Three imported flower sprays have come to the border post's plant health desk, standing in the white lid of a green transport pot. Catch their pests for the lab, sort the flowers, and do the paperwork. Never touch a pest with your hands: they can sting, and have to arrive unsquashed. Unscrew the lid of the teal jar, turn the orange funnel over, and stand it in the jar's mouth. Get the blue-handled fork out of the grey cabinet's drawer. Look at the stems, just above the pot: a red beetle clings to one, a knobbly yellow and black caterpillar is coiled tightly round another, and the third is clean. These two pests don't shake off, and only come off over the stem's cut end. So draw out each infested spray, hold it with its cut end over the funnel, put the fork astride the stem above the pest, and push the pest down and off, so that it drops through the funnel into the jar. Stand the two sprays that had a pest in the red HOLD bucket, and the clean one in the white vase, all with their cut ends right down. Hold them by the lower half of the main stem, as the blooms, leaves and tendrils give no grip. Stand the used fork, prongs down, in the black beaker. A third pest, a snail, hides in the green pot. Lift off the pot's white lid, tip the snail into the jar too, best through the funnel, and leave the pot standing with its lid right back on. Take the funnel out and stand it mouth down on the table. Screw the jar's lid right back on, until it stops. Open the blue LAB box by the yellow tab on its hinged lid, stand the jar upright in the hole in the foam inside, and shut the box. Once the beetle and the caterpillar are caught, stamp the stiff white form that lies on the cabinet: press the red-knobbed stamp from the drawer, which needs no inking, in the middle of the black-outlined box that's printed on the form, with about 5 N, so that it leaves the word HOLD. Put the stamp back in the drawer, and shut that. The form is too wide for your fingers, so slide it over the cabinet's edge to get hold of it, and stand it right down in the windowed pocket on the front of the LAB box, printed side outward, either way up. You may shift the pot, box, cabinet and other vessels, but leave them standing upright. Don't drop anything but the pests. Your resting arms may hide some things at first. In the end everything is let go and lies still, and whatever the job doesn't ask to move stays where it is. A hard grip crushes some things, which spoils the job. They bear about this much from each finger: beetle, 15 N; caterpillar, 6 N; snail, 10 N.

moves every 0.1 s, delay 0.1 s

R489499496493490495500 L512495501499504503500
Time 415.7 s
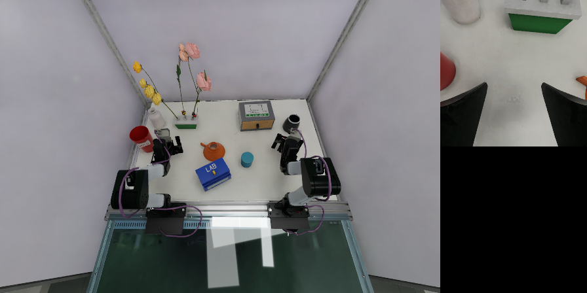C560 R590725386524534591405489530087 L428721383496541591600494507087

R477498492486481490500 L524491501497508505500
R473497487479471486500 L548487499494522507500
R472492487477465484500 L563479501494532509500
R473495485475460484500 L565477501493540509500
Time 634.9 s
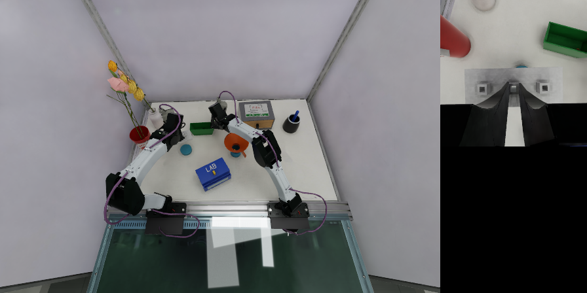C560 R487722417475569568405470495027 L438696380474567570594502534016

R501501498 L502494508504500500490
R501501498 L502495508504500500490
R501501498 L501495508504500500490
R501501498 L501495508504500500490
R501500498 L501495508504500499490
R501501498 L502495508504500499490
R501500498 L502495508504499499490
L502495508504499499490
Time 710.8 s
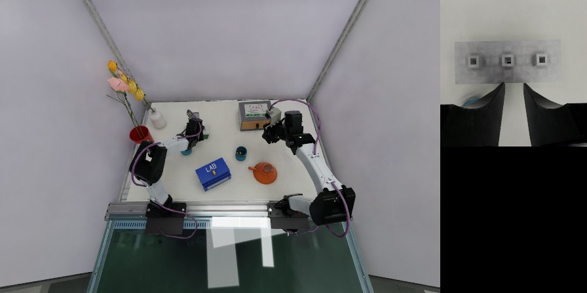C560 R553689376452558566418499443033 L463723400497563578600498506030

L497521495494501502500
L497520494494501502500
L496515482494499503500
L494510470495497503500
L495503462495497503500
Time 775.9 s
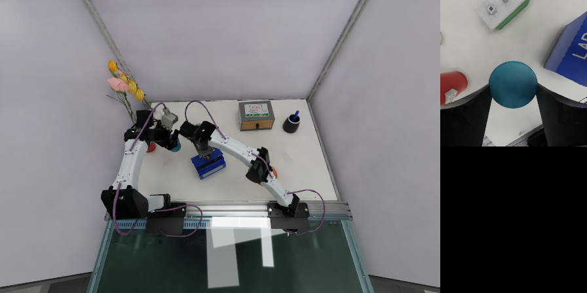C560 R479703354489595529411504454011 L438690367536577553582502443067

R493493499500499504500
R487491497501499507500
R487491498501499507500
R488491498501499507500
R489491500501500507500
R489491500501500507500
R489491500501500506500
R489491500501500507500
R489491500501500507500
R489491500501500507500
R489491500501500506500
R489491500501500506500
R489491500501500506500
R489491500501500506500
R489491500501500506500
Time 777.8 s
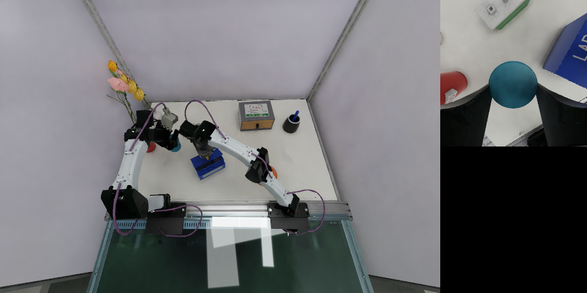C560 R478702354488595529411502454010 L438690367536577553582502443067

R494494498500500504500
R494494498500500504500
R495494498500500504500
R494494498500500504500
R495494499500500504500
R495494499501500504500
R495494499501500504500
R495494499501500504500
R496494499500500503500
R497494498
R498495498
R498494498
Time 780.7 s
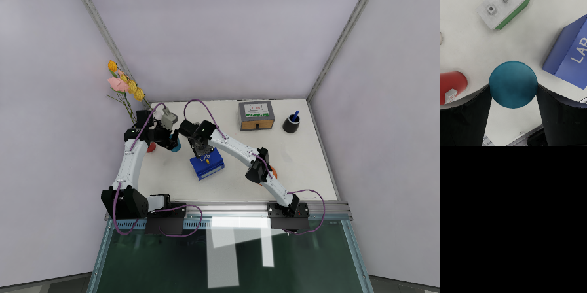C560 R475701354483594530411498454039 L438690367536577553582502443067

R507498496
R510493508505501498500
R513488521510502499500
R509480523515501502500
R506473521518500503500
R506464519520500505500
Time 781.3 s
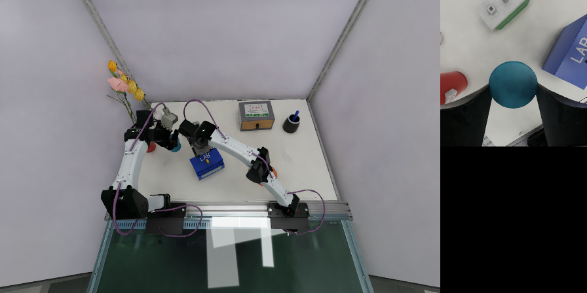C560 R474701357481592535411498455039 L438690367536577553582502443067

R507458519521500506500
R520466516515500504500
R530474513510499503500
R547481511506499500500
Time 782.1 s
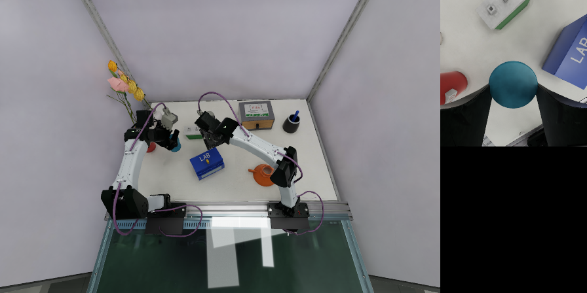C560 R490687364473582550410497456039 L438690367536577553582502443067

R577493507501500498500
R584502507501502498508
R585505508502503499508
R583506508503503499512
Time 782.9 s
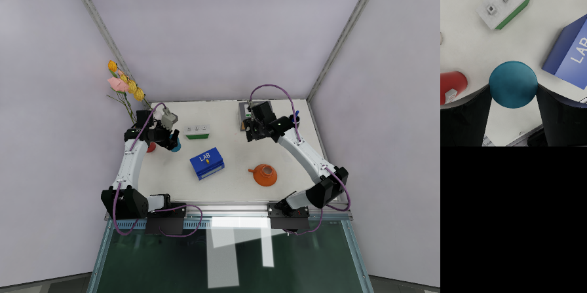C560 R540683371478578559404495471056 L438690367536577553582502443067

R576505507507500497500
R569505506506499496500
R560505505505497496500
R544509503502495496500
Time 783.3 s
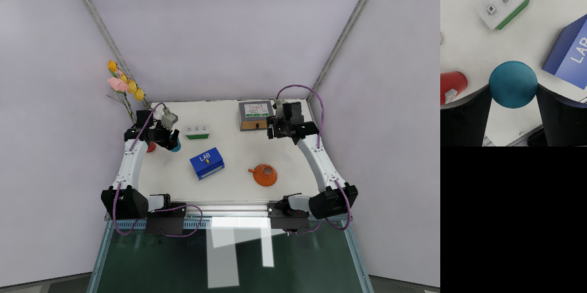C560 R565682375484573567402497480059 L438690367536577553582502443067

R533514502499494497500
R518514499498493498500
R507514497497493498500
R500515496497494498500
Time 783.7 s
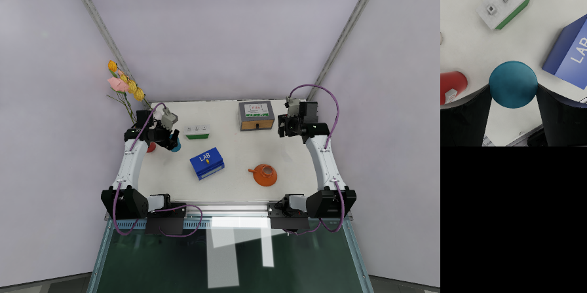C560 R576681377485570569402499480059 L438690367536577553582502443067

R500515496496495499500
R498510498497496500500
R495503500498496501500
R495503500498496500500
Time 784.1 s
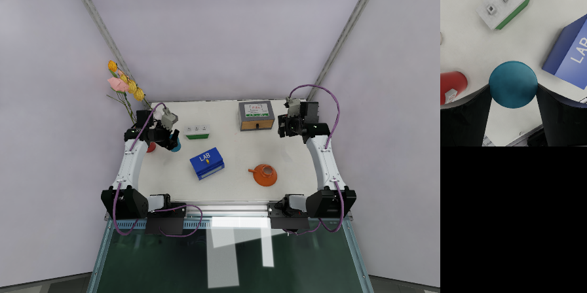C560 R575681377483570569403499477059 L438690367536577553582502443067

R497503500498497500500
R498504499
R498505499498498500500
R498505499498498500500
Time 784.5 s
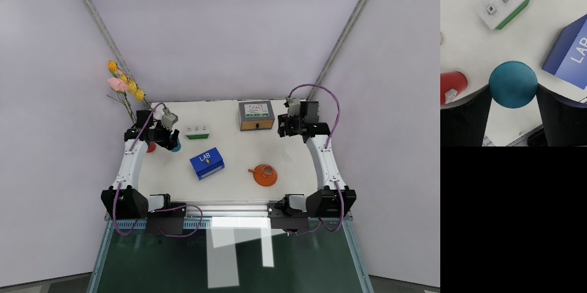C560 R575681377483570570403499477059 L438690367536577553582502443067

R498505499498498500500
R498505499498498499500
R498505499498498499500
R498505499
R499505499
R500505499
R500505499
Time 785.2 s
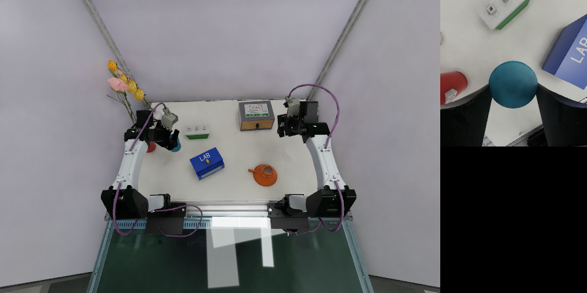C560 R575681377482570569403499476059 L438690367536577553582502443067

R500503498
R500502498
R500503498
R500503498
R500503498
R500503498
R500502498
R500502498
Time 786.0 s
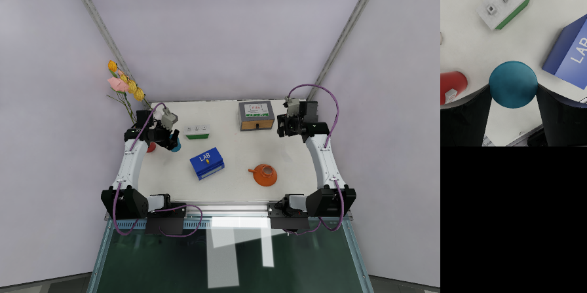C560 R575681377482570569403499476059 L438690367536577553582502443067

R500502498
R500503498
R492510490497500499500
R485518482495502497500
R467524470492501497500
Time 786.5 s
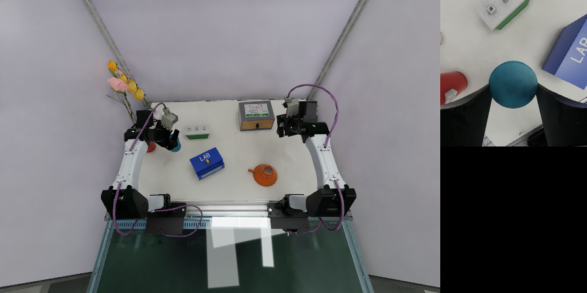C560 R573682377481571568403500474059 L438690367536577553582502443067

R456526462489502498500
R448521462490503498494
R447519465490505497494
R446516469492506497489
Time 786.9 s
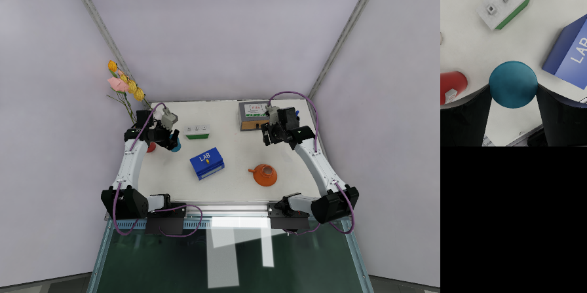C560 R554687368476576561407499464056 L438690367536577553582502443067

R447513473494507498493
R447512475496508497490
R446507476498508497494
R445503476501508497490
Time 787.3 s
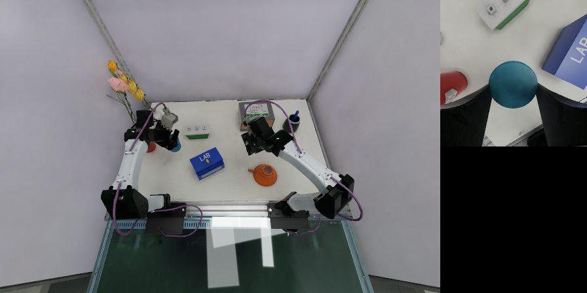C560 R532692357474580554409499458044 L438690367536577553582502443067

R445502476502507498494
R447503476503507498494
R447503477504507498500
R448503479505507498500
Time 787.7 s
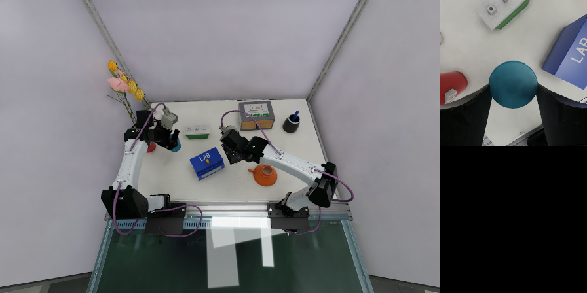C560 R509693346472581552412500453036 L438690367536577553582502443067

R450504482506506499500
R454505490507507501500
R458505498507507503500
R474517512505506502500
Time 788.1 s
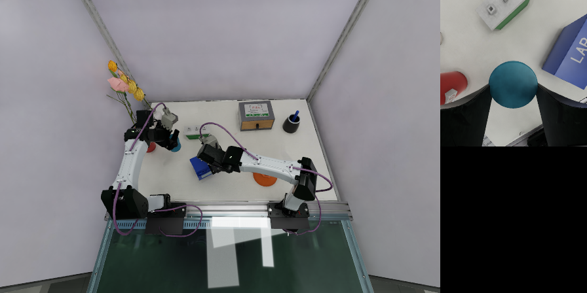C560 R490696337471580553414502450035 L438690367536577553582502443067

R488528521503504500500
R499529526502504499500
R504528526502503498500
R504521520501503498500
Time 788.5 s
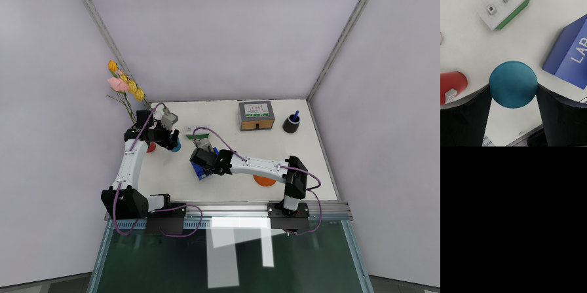C560 R483702340470579554413501451035 L438690367536577553582502443067

R504513513
R505508507
R506507506
R501501504501502500500
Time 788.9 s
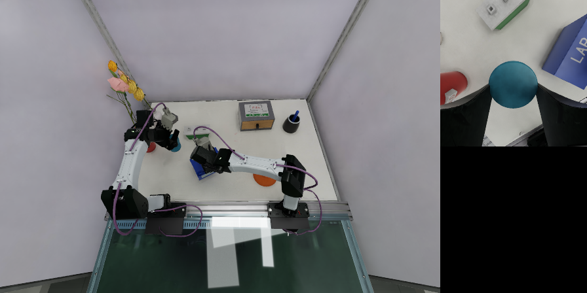C560 R483705342470578554413501451035 L438690367536577553582502443067

R495494502502502503500
R495494502502502503500
R497494505502503503500
R498495505502503502500
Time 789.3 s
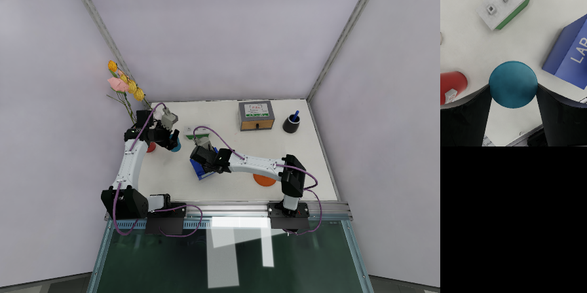C560 R482704343469578554413500451035 L438690367536577553582502443067

R499495504501503502500
R499495504501503502500
R499496504501503501500
R500497504501503501500
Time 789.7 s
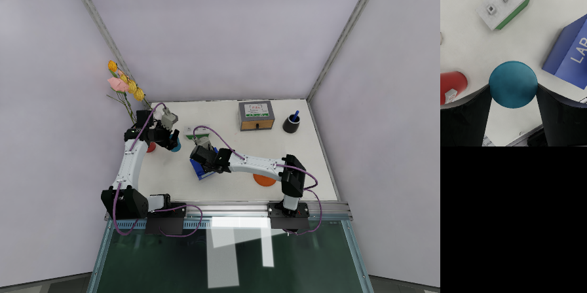C560 R482704343469578555413500451035 L438690367536577553582502443067

R500497504501503501500
R501499503
R501499503
R501499503
R501499503
R501499503
R501499503
R501499503
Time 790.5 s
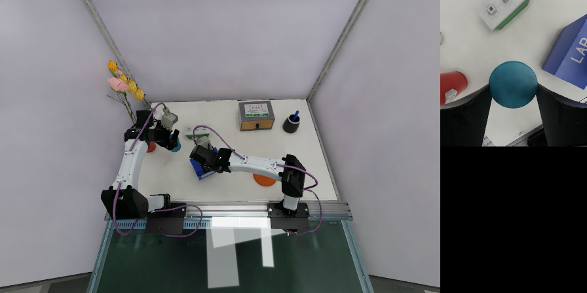C560 R481703343468577555413499451035 L438690367536577553582502443067

R501499503
R502499503
R502500503
R503500503
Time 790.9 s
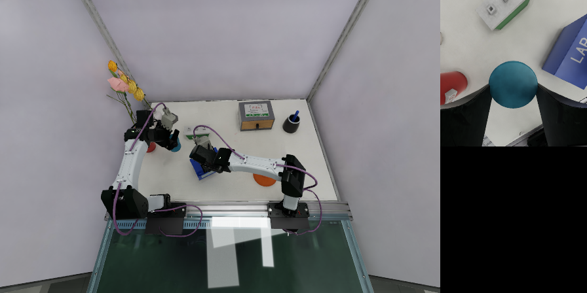C560 R481703343468577555412498452035 L438690367536577553582502443067

R503500503
R503500503
R503500503
R503500503
R503500502
R502500502
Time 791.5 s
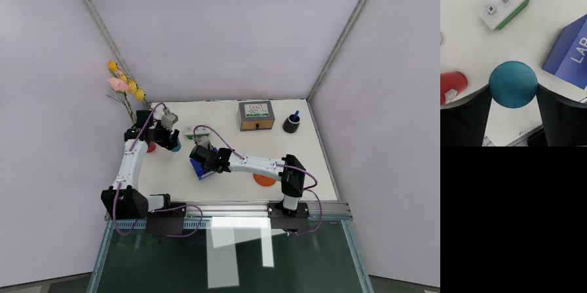C560 R481703343469577556412498453035 L438690367536577553582502443067

R502500501
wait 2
R507511506500500496500
R513522511500500493500
R510526510499498494500
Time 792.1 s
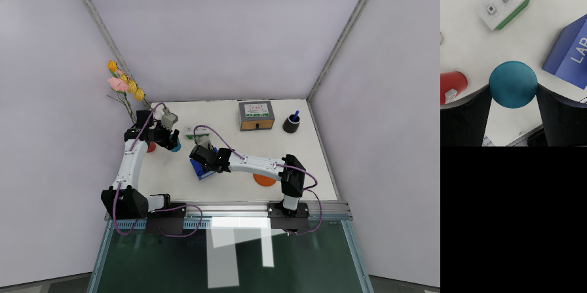C560 R481703344469577556412499453035 L438690367536577553582502443067

R505528507497496495500
R501525507497496497500
R497522506497496498500
R498517503497496499500
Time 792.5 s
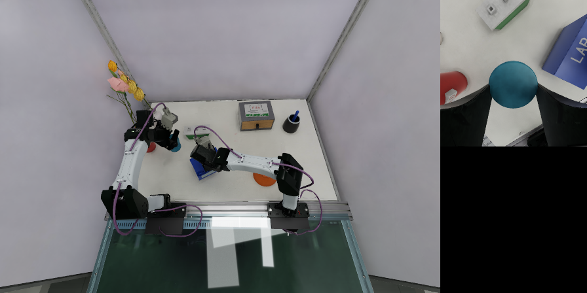C560 R482708346472578556411501454035 L438690367536577553582502443067

R500516501497496498500
R502516499497496497500
R503516498497496497500
R504516497496496497500
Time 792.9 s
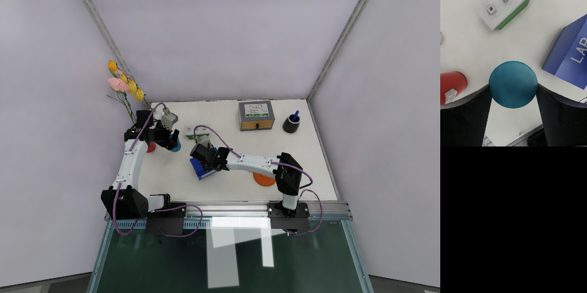C560 R481708348470577556412500453035 L438690367536577553582502443067

R504516497496496497500
R504516497496496497464
R504516497496496496464
R505516497497497496478
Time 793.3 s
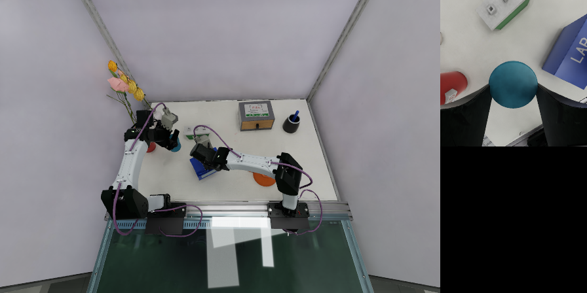C560 R480708348470577556412499453016 L438690367536577553582502443067

R507517497497497496491
R507517497497497496491
R507517496497497496491
R501509497499498498491
R495502498500500501491
R512506494500504497491
R530509492499509494491
R537509490499513494491
R543509489499516493490
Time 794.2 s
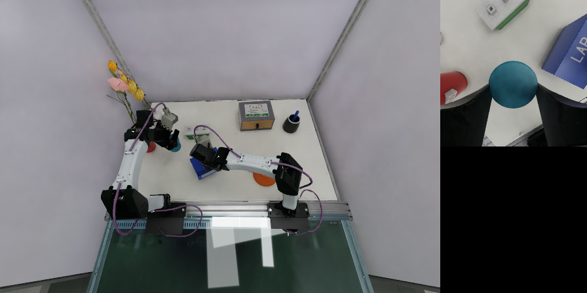C560 R481708348470576557411499455010 L438690367536577553582502443067

R546508488498517494490
R548508488497518493490
R549508486497518493490
R549508485497518493490
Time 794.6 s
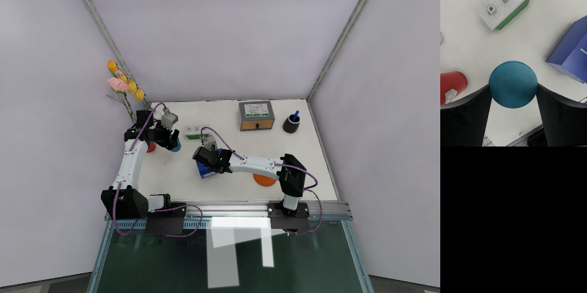C560 R487708347479575562405499469010 L438690367536577553582502443067

R548508484497517493490
R548508484497517493490
R548508484497517493491
R549507484497517493491
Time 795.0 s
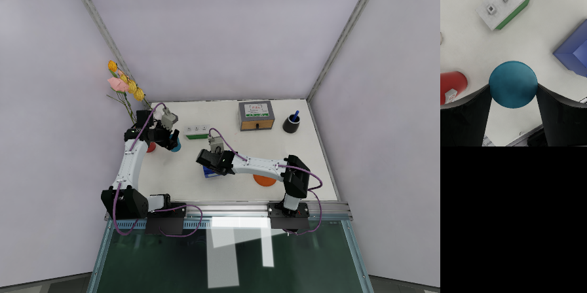C560 R494708346488575565401499484010 L438690367536577553582502443067

R549507484497517493491
R549507484496517493490
R541507485496512493490
R534507487496508493490
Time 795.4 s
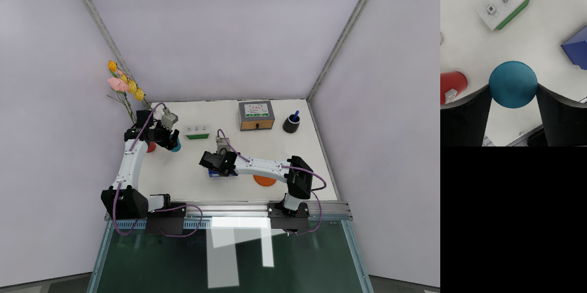C560 R501708344498575566400499499010 L438690367536577553582502443067

R528507488497504493491
R525506489497503493491
R514504491497502497490
R504501494497501500491
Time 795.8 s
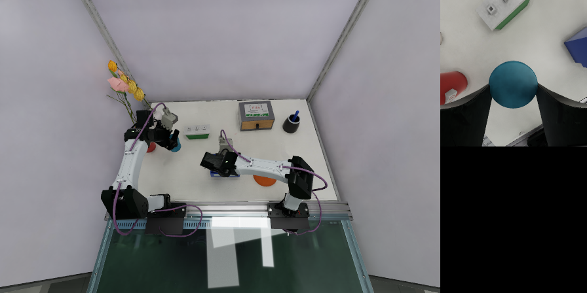C560 R503708344501575566400499503010 L438690367536577553582502443067

R504501494
R504501494
R504501494
R504501494
R504501494
R504501494
R504501494
R504501494
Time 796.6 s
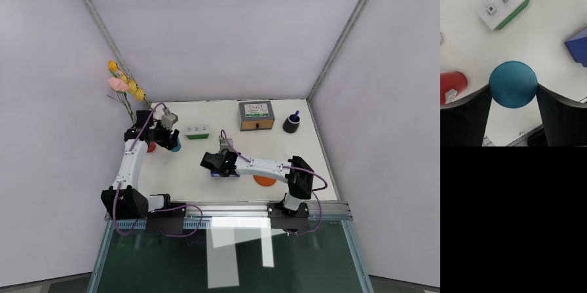C560 R503708343501575566400499504010 L438690367536577553582502443067

R503501495
R502501495
R502501495
R502501495
R502501495
R502501495
R502501496
R502501496
R502501496
R502501495
R502501496
R502501496
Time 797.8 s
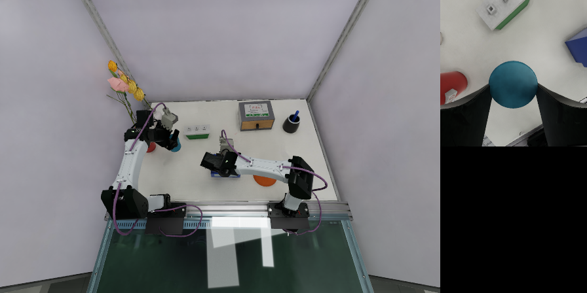C560 R504708343502576565400499505010 L438690367536577553582502443067

R501501496
R501501497
R501501497
R501501497
R501501497
R501501497
R501501497
R502500497
R501500498
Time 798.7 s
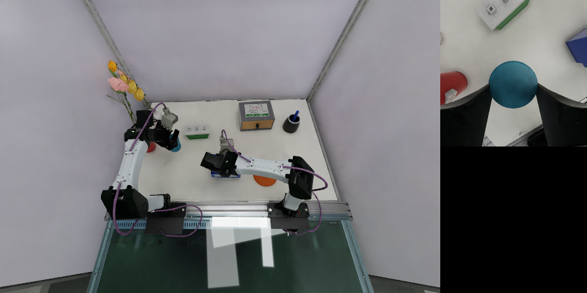C560 R504708343502576565400499505010 L438690367536577553582502443067

hold
hold
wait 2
R500501499501499500509
hold
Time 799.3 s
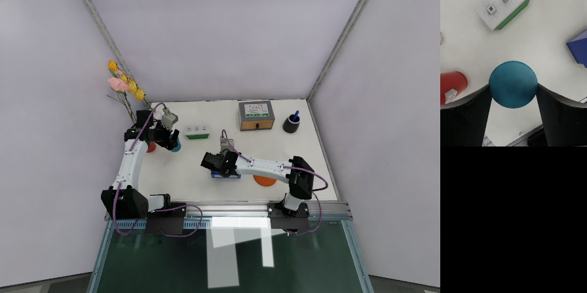C560 R504708342502577564400499505010 L438690367536577553582502443067

hold
hold
hold
R506501500498498496500
R512501501495497493500
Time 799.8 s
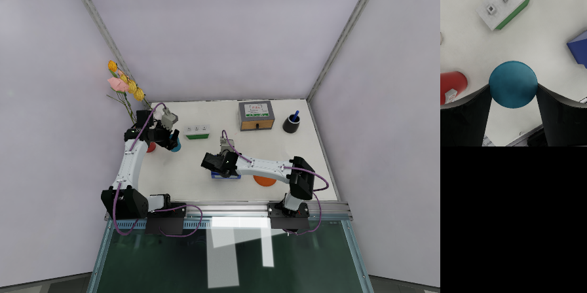C560 R504708342502577564400499504010 L438690367536577553582502443067

R511496504494497494500
R511491506493497494500
R510487509493498495500
R509484512495498495500
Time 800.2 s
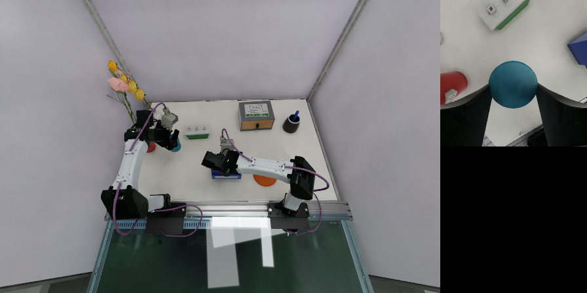C560 R505708341501580560400499502010 L438690367536577553582502443067

R508483516496499495500
R507484518497499495500
R506486520497499495500
R505489521497499495500
